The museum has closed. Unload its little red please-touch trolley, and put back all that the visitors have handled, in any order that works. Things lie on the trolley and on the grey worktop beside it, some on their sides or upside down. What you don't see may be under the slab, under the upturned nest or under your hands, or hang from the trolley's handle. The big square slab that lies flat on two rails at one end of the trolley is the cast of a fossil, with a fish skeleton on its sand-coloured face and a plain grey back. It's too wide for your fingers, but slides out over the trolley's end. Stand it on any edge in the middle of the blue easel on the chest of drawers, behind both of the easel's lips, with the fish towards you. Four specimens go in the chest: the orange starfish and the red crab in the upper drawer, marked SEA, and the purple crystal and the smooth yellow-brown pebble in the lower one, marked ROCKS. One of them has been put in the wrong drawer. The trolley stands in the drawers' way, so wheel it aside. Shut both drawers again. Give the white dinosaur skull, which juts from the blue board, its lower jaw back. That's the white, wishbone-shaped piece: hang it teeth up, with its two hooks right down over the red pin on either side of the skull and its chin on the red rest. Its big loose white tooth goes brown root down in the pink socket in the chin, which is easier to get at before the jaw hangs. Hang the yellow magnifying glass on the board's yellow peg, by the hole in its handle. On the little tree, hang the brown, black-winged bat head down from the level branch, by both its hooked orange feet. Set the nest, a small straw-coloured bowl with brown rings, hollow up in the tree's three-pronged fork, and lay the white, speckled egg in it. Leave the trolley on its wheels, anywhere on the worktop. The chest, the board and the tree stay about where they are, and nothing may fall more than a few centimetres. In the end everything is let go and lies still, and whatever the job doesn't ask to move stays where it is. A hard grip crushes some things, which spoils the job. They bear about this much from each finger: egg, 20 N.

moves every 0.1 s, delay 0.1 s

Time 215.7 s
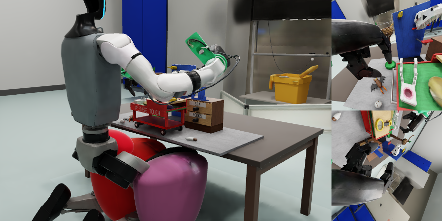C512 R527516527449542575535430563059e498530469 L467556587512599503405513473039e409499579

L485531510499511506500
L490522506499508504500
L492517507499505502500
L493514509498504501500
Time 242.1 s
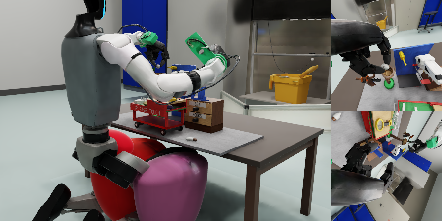C512 R527516527449542575535430563060e498530469 L488524604505599485403502476015e430500578

hold
L500505500
L500509500
L500512500
L500509500
L500508500
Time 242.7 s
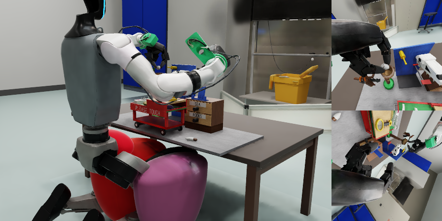C512 R527516527449542575535430563060e498530469 L488526604506599485403503476015e430501578

L499510500
L498509501
L498510500
L499510500
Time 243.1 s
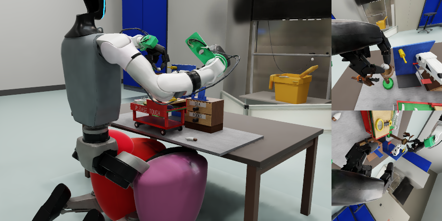C512 R527516527449542575535430563060e498530469 L488528604507599485403503477015e430502578

L499509500
L498507501
L497505501
L497505501
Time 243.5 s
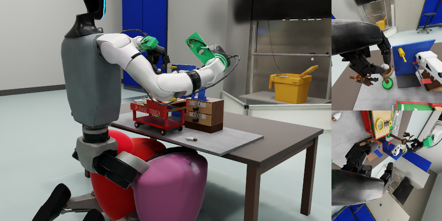C512 R527516527449542575535430563060e498530469 L489529604507598484403504477015e430503578

L498505501
L498505501
L498503501
L498502501
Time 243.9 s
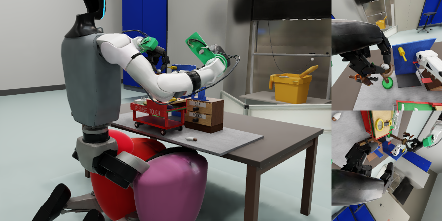C512 R527516527449542575535430563060e498530469 L489530604507599484403503477015e430503578

hold
hold
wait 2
L500500500500500500516
L500500500500500500516
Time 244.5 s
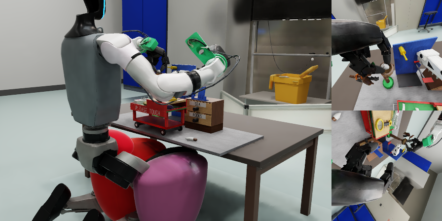C512 R527516527449542575535430563060e498530469 L488530604506599485403502477015e430503578

L500500500500500500509
L500500500500500500507
L503489501500500500506
L505478502500500500506
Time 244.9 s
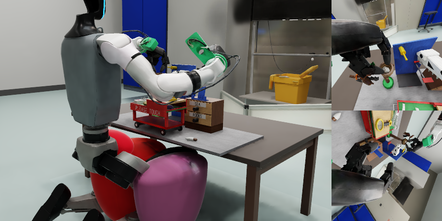C512 R527516527449542575535430563060e498530469 L488530604506599485403502477019e431502577

L507471503499500500505
L507470503499500500505
L504482502499500500505
L500493502499499500505
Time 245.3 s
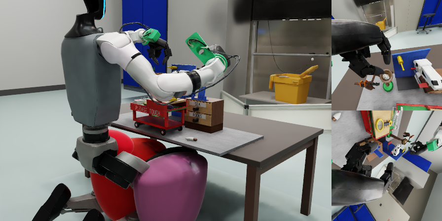C512 R527516527449542575535430563060e498530469 L491520605506599485403503478019e436497576

L498500501500500501505
L500499500500500500505
L500499500500500500505
L501499499500500500505
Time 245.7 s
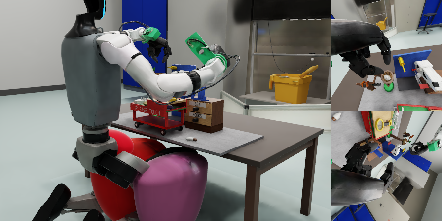C512 R527516527449542575535430563060e498530469 L491520605506599485403502477020e437496575

L500499499500500500505
L498497485497496497500
L495496470493492495500
L497494467492493494500
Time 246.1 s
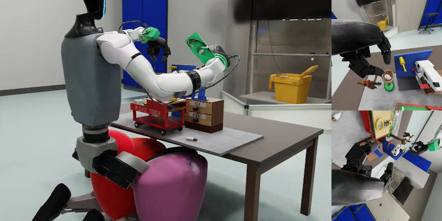C512 R527516527449542575535430563060e498530469 L489520605507598484404502472020e433498576

L502497460491494492500
L499503462490490491500
L497503471492491492500
L499505470492491492500
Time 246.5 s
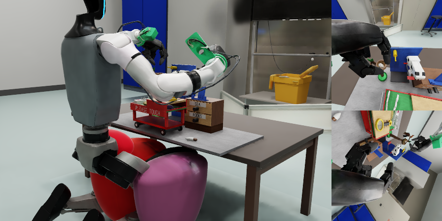C512 R527516527449542575535430563060e498530469 L488522592515596474407504463020e423502579

L498508469492489492500
L497509471492490493500
L499510471493490494500
L502513470494489495500
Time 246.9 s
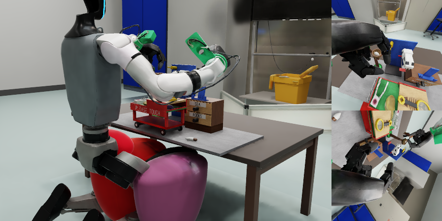C512 R527516527449542575535430563060e498530469 L487526581523591467412505453020e421508579

L502515469494489495500
L503516471495489497500
L504517473496489498500
L505517475497491498500
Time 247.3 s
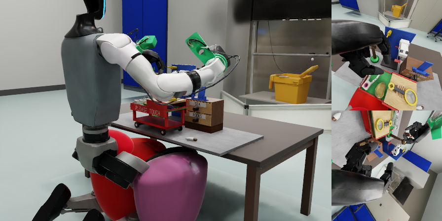C512 R527516527449542575535430563060e498530469 L488533568529588462417503444020e425516577

L502512486499492498500
L502508492501493498500
L503507492501494499500
L504509489500496499500
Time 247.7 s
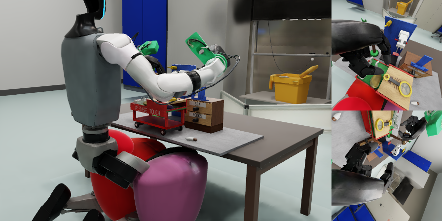C512 R527516527449542575535430563060e498530469 L490537562532587462422502438020e430522573

L502509489499496501500
L502508489498496501500
L500507489497498501500
L501506492
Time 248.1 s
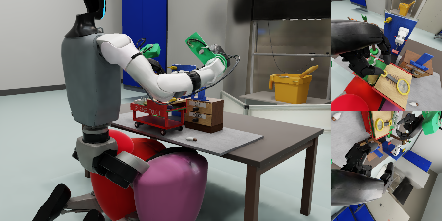C512 R527516527449542575535430563060e498530469 L491540559533587464424503435020e432522572

L502505494499498500500
L502505493
L501505493
L501503496
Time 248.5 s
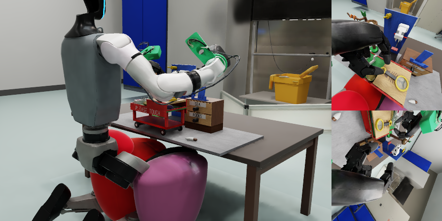C512 R527516527449542575535430563060e498530469 L491542556534587464425501434020e433523571

L500502498
hold
hold
hold
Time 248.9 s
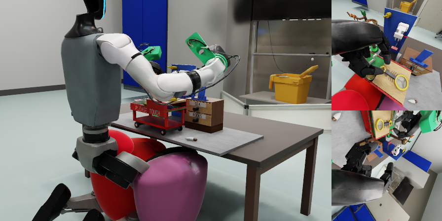C512 R527516527449542575535430563060e498530469 L492542555533587464425501434020e434523571

L503508496
L505513494
L506515494
L505513497
L505511497
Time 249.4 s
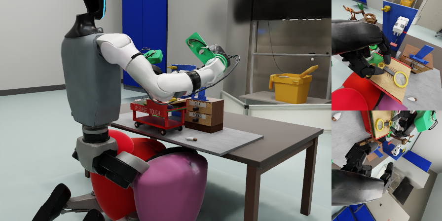C512 R527516527449542575535430563060e498530469 L493546553533587463425500434020e434525570

L505509498e501495503
L504508497e501493504
L502509496
L502508494
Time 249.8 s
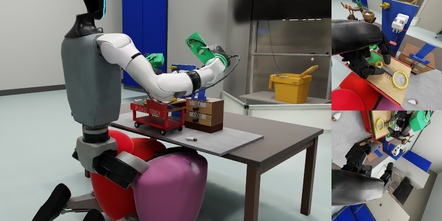C512 R527516527449542575535430563060e498530469 L494549553534587465425502433020e434524570

L502504498
L502502499
L502501500500499499486
L502501499500499499486
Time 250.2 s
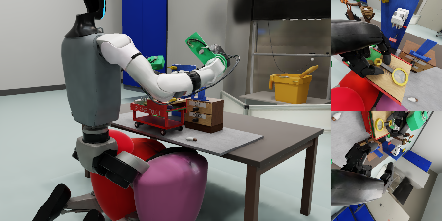C512 R527516527449542575535430563060e498530469 L494551551533587463425501434020e435524570

L502500500500499499483e501495503
L501500501500500499488e500493504
L500501499499500500494
L500501497499500500495
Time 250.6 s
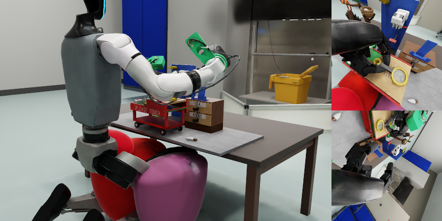C512 R527516527449542575535430563060e498530469 L495551552534587464426501433010e435523570

L500500499500500500495
hold
hold
hold
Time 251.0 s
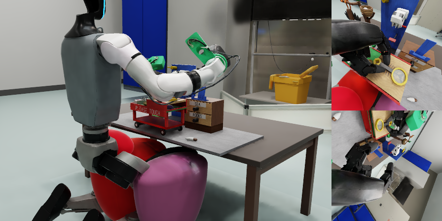C512 R527516527449542575535430563060e498530469 L495551551534587463426501433010e435523570

hold
L500485501
L500469501
L500468505506504500495
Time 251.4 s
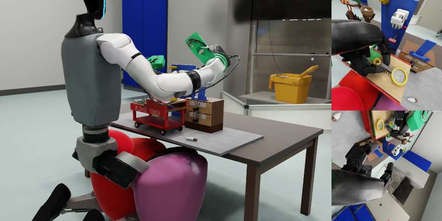C512 R527516527449542575535430563060e498530469 L495549552534587464426501433010e435521571

L501477508511509500495
L500488513516512500495e497464514
L500494514518513500495e496465512
L500497512518513500495
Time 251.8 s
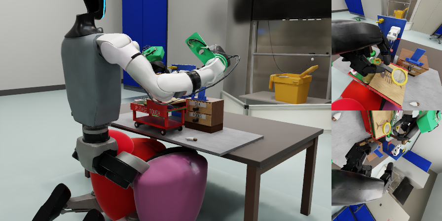C512 R527516527449542575535430563060e498530469 L495541555531591473419510442010e436512574

L501498511518514501495
L501496513519514500495
L501495515520513500495
L501495515519513499495
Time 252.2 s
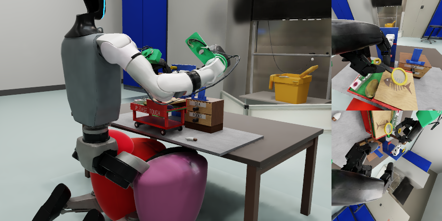C512 R527516527449542575535430563060e498530469 L494540559526596489411520459010e435503576

L502494515519514499495
L502494516520514499495
L502494514520514500495
L502494516520513500495
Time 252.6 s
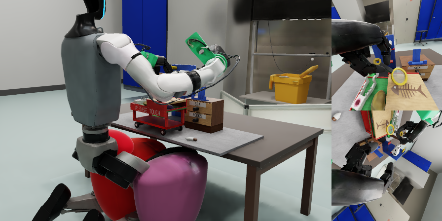C512 R527516527449542575535430563060e498530469 L494539564526596506406527479010e433496577

L501494517520513500495
L501494517520513500495
L502494516520514500495
L502494517520514500495
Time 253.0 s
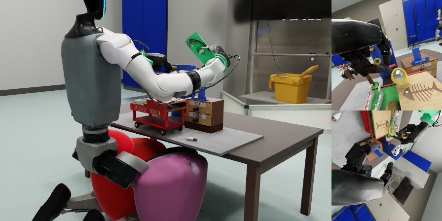C512 R527516527449542575535430563060e498530469 L493538569528593523404528501010e431491576

L502493518520513499495
L501493518521513499495
L501493518521513500495
L502493518521513500495
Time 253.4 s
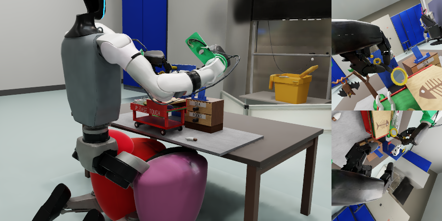C512 R527516527449542575535430563060e498530469 L493536574533587537406525523010e430488576

L502493519521513500495
L501493519521513499495
L501492519521513499495
L501492519520513500495
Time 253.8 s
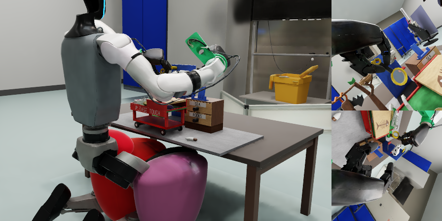C512 R527516527449542575535430563060e498530469 L493535580540577550412518543010e429485576

L501492519520513500495
L501492520521513500495
L501493519520512499495
L501494515515508499495e495503502
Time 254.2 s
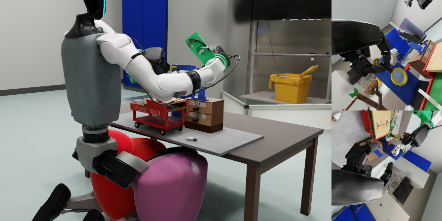C512 R527516527449542575535430563060e498530469 L493533586549565558420506560010e428484575

L502496512509504500495e496505503
L505495511505502499495
L508494511505501499495
L507495511504501498495
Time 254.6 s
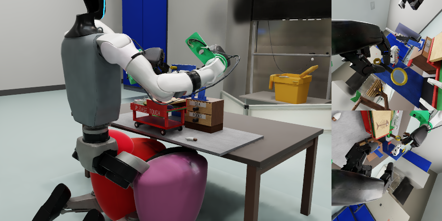C512 R527516527449542575535430563060e498530469 L493533589552560561424500565010e427485576

L507495511504501498495
L506495510503501498495
L504495507
L503496505
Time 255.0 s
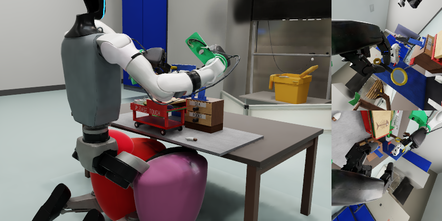C512 R527516527449542575535430563060e498530469 L495533591554558561426499567010e429486576

L502496504
L502496505
L502495505
L501496504
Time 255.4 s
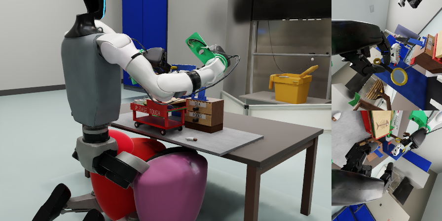C512 R527516527449542575535430563060e498530469 L496533592554558561426499567010e429486576

L501498502
hold
hold
hold
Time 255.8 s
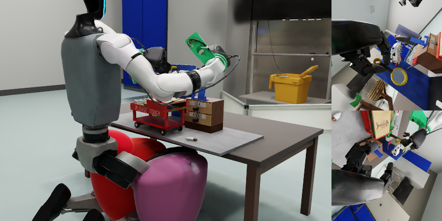C512 R527516527449542575535430563060e498530469 L496532593554557562425499567010e429486576

hold
hold
L502501500
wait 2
L501500502
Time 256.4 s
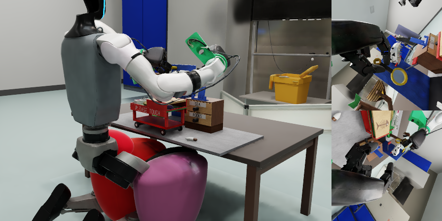C512 R527516527449542575535430563060e498530469 L497532592554556562426498567010e430486576

L502500504
L503500505
L504501505
L506501507
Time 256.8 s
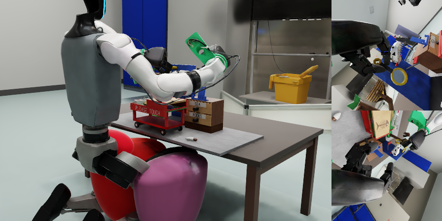C512 R527516527449542575535430563060e498530469 L497532594555556562426498567010e430487576

L506501508
L505500508
L505500507
L505499507
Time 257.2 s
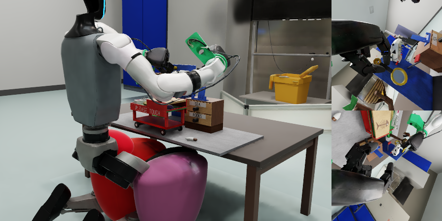C512 R527516527449542575535430563060e498530469 L499533596555556562426498567010e432488575

L505499508
L504499507
L502501505
L500502503
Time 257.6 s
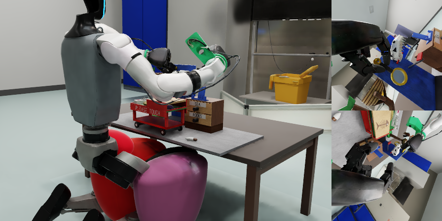C512 R527516527449542575535430563060e498530469 L501533597555556562426498567010e434489575

hold
hold
hold
hold
L500499500500499500516
